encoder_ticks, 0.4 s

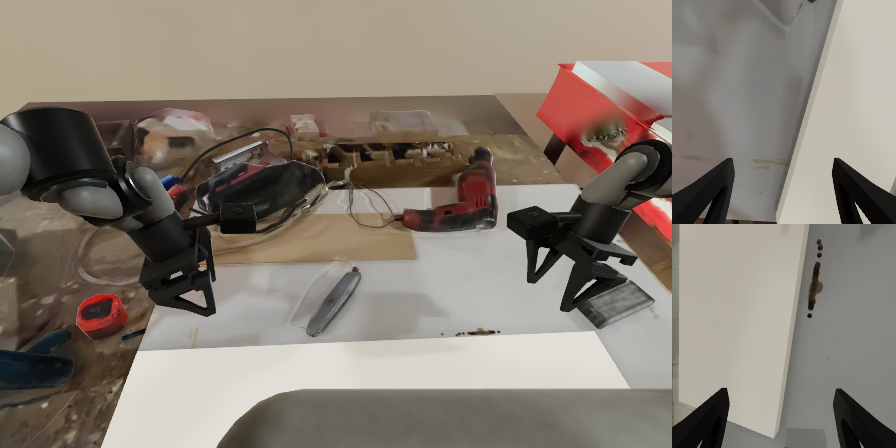R joints -101 63 -113 -97 33 1 -71, 325 -245 99, -37 25 -90, 93 16 -33, 62. L joints -89 81 -97 -121 34 36 -55, 318 236 103, -12 -27 -96, -93 -29 20, 61. Torso joints 535. Base. Camera 64 59 498, 70 0 -71, 0 -100 0
903,2760,757,942,2421,2057,1240,62,1032,2969,942,667,2430,2455,1424,61,535,0,0,2048

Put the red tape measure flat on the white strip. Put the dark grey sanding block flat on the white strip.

906,2796,753,995,2352,1954,1250,68,1016,3029,928,675,2403,2460,1478,66,535,0,0,2048
